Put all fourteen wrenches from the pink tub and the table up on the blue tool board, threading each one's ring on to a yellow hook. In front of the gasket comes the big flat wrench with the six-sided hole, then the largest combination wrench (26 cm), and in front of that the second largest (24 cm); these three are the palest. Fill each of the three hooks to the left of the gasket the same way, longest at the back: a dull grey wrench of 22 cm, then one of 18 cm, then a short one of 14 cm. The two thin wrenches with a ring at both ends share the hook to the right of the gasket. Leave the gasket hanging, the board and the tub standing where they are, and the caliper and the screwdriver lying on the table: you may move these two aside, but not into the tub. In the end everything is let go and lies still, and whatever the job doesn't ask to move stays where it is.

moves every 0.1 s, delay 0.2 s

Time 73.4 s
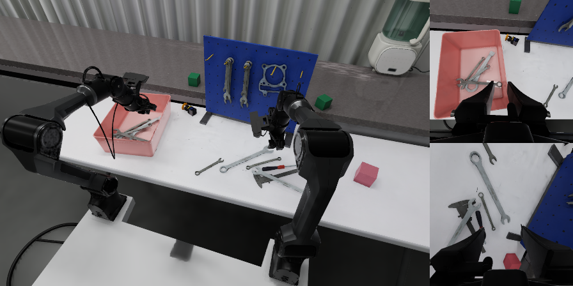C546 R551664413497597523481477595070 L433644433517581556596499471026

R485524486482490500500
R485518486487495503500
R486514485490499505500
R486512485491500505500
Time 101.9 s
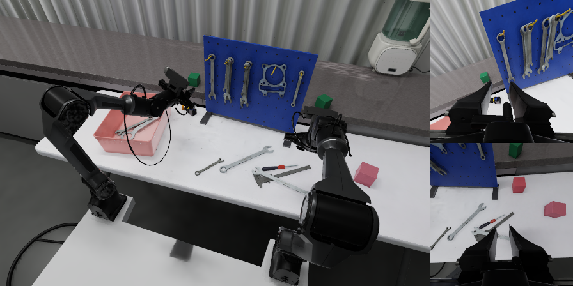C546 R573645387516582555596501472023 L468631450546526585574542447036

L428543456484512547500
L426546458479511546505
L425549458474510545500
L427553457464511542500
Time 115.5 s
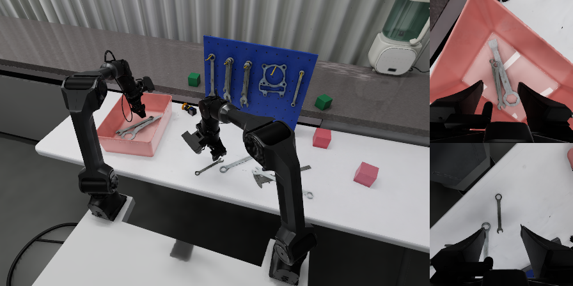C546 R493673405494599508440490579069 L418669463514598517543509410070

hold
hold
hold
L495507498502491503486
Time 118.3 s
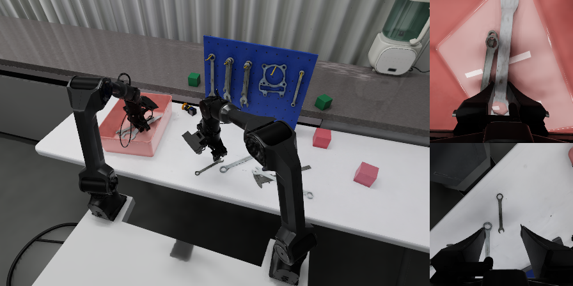C546 R496671404494599510446489583069 L413689457493597523575521437022

R555469492507552513500 L502498495496499497480
R559473491506555514500 L504496490492499493480
R561478491507555515500 L504493488490499491490
R562482492507555516500 L505490488489499491490
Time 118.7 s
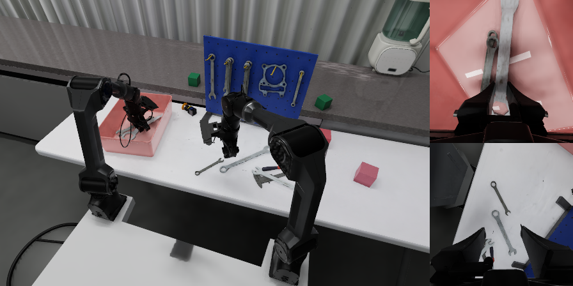C546 R513660400490597521497479598069 L413689456494598521575518436022

R561485493508555516500 L504477494494500493490
R561487495509555517500 L504463499499500496490
R559488496510555518500 L506443503508499497490
R559489497511555518500 L508426506515498497490
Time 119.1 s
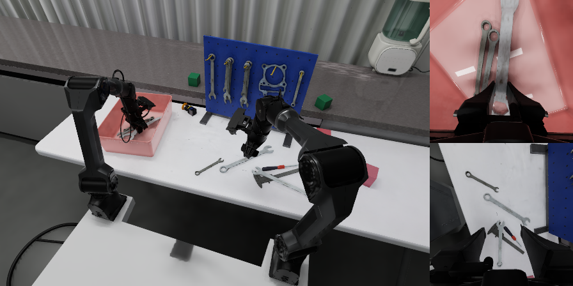C546 R535653394493594534558476578069 L412686452500599510575507434022

R558488497513554518500 L512414505522498496490
R558488498514554518500 L515410503525498495490
R556487499515551517500 L526413495526499493490
R554487500515549516500 L536418486525499491490
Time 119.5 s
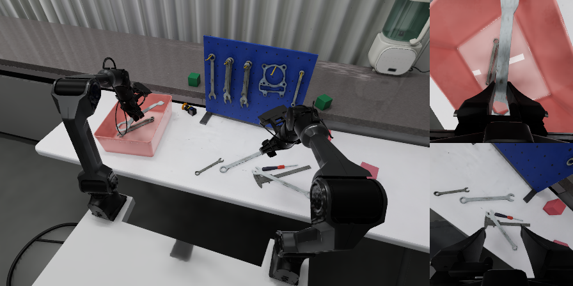C546 R556649389503589546595483527069 L414663453501596529576518437022

R543490502513539513500 L554456474513502489490
R535493504511530510500 L568490467503505488490
R521496509508517506500 L577502462499508487490
R511498512505508503500 L582497460501509486490
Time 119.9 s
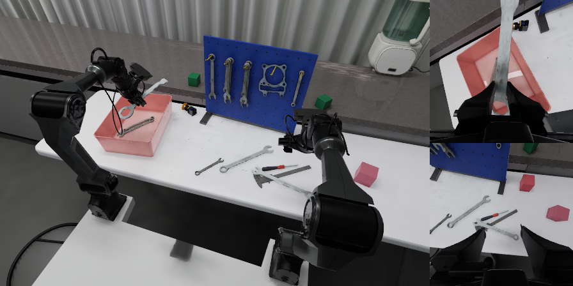C546 R570645384514584552598497479069 L427646445509589544575523438022

R505499514504503501500 L585487462503510485490
R503500515504502501500 L586485463503510484490
R503500515504501500500 L575512468495508491490
R503500515504501500500 L565538472488507497490
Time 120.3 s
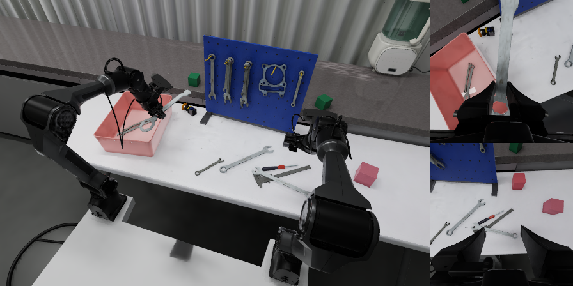C546 R572645384516584552596499473069 L452648430523589539568514428022

R502501513 L552561478483505505490
R501501509 L545573482481503509490
R500500505 L542571485484502509490
R500499503 L541564489488501507490
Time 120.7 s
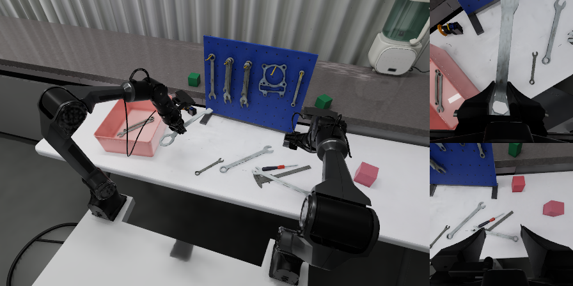C546 R573645387516582554596500471069 L468666420519596520562504422022

R499498502 L535549493493500502490
R500498501 L526537495496500500490
R500498501 L516524496
L511515497499499498490
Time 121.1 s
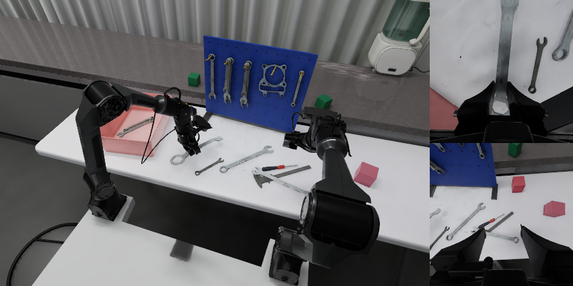C546 R573645387516582555596500471069 L476687416510599508559501420022

L508506498
L507503497
L507503497
L507503497
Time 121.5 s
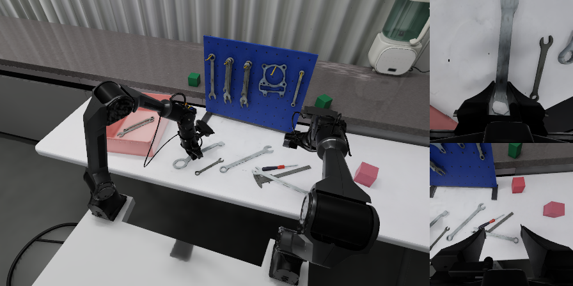C546 R573645387517582555596500471069 L477689416510599508559501419022

L507503497
L507503497
L506502498
L504502498
L501502497
L501502497
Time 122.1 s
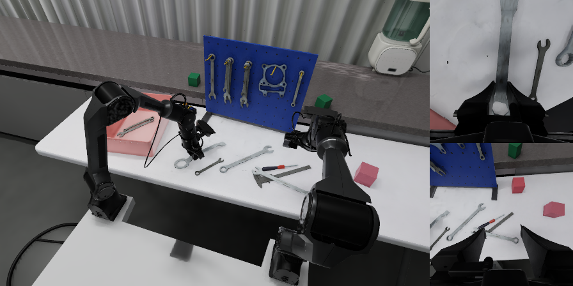C546 R573645387517582555596500471069 L478689416512599509559500420022

L500502498
L500502498
L500502498
L500502498
L500502498
L500502498
L500502498
L500502498
R489499501497491497500 L500502498499499501516
R479497503495481494500 L500502498499499501516
R461498508492467489500 L500501498499499501513
R450501512489457486500 L498496501
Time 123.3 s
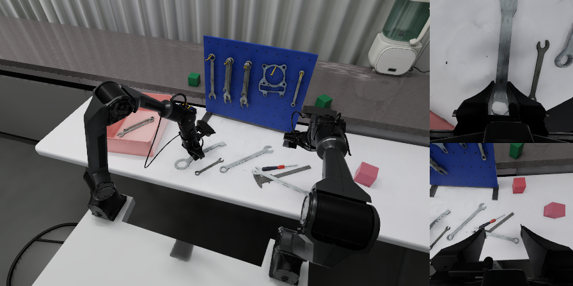C546 R571644388514582555598497478069 L479691415511599507561499421035

R439508516487450484500 L496480502501502500500
R436513517486447483500 L494465501
R434518517486446483500 L489444505504506498506
R433521516486446483500 L485430508508509495506
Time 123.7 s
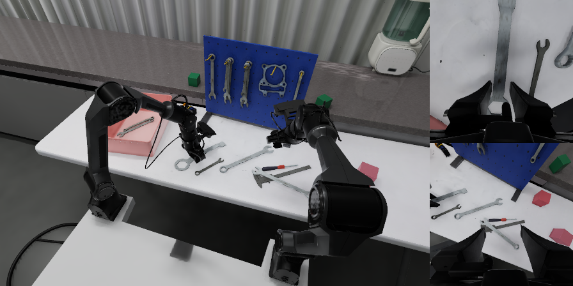C546 R552645394500587549594483531069 L479688415512599507561499421036

R432524515487445483500 L472427521512508494510
R431525515487445483500 L460430531514505494508
R430526515489444483500 L447444542513499498511
R429526514490444483500 L439455548511496501508
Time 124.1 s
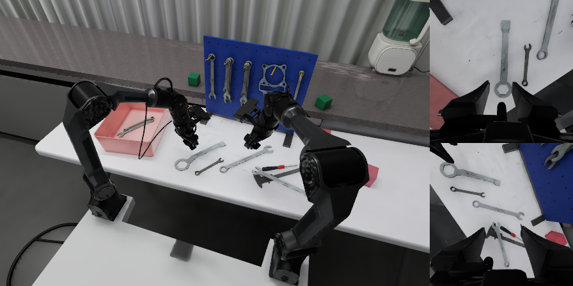C546 R529653403491594533554477581069 L472666419519597516555502417048

R428526514493444485500 L433470552507494505510
R428524514495444486500 L429480554505493507507
R431520514498448488500 L427490554502493508510
R434516513501451490500 L426499554499494509508
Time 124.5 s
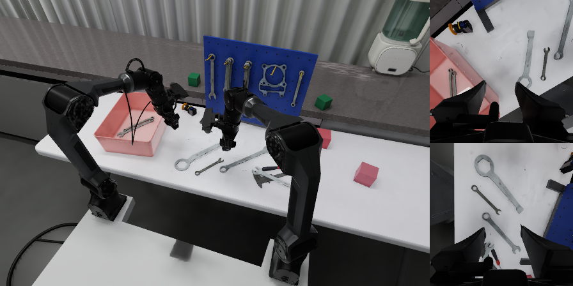C546 R502665412490598519492480598069 L452654435517595525562510422061

R448506510503461493500 L426510553495496509505
R460498507504470495500 L427517552493498509500
R481488501503483497500 L432526548492500508500
R497482497501492498500 L438532544491502507500
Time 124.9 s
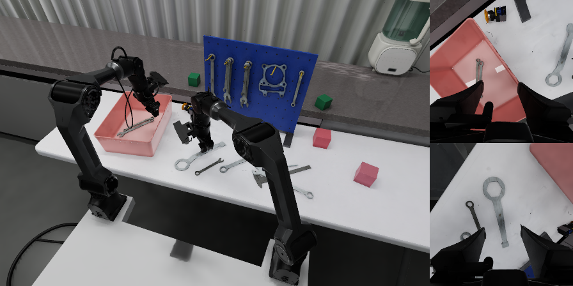C546 R479675418488598516447480583069 L429657452507597522567511427069

R507479495500497499500 L453531533492503505500
R509478494 L465527524494504504500
R509478494 L479513512497503503500
R509478494 L488501505499502502500
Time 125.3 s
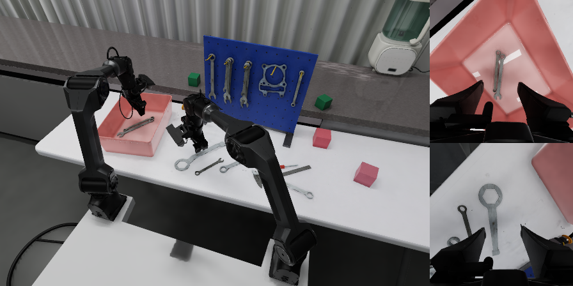C546 R476676419488598517442479579069 L413670465503599512566507425069

R508480495 L493493502
R506484497 L494491501
R505493499 L494491500
R503500499 L494492499
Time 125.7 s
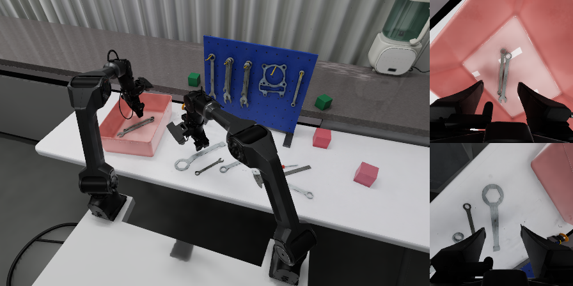C546 R478671418488598517441479578069 L411672466503599511565506425069

R502503499 L495493499
R501502499 L496494499
L498495500
L499496500
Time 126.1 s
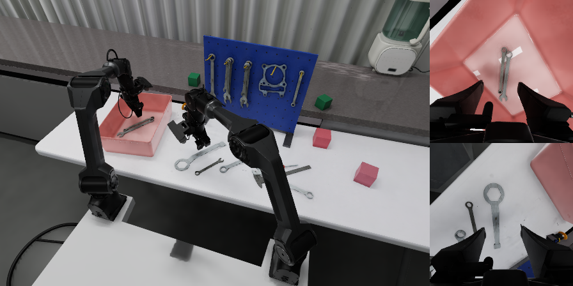C546 R478671418488598516441480579069 L410671466502599510565506424069

L500498500
hold
hold
hold
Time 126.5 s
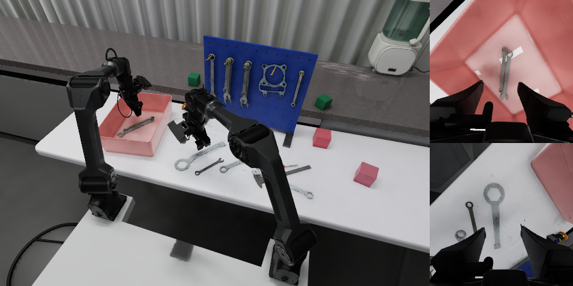C546 R478671418488598516441480579069 L410670466502599511565507424069

hold
R500513501499500498485 L501513499496501500470
R500527501498501497485 L501525499493501499470
R499540501497501496484 L500538502491501498466
R499549500496502496491 L499546504491500498481
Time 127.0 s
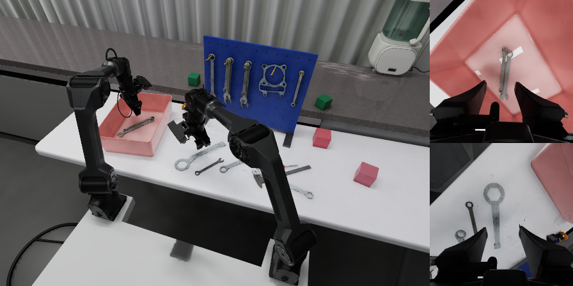C546 R479672418489598516441481579055 L410672466502600509564506424042

R498545499497502497500 L500541503494500498491
R498537499498501498500 L502534501497499498500
R499528498498501499500 L503525500498499498500
R499523497 L504522495497499498500
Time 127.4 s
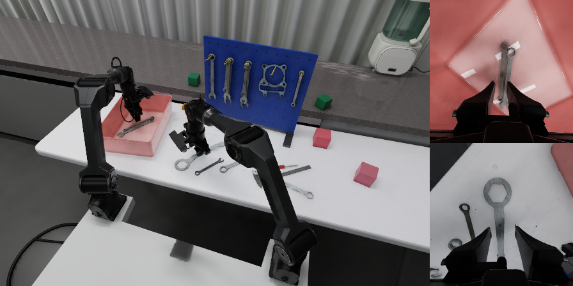C546 R479686417493599512442486580047 L408684467502600501564500423023

R500516497 L504516494497499498500
R499511498 L504511494497499498500
R499507498 L504508496
R499506498 L504507497
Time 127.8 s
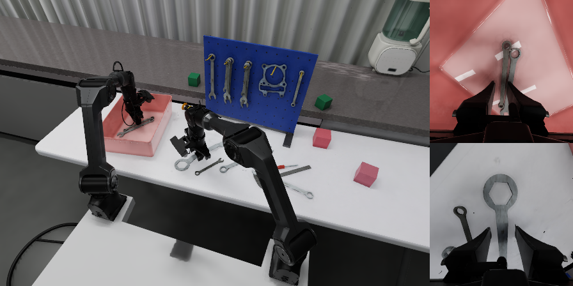C546 R480690417493599512441487580047 L408688466502600500564499423023

R499506498 L504506497
R498505499 L504506497
R498504499 L503505497
R498503499 L502504498
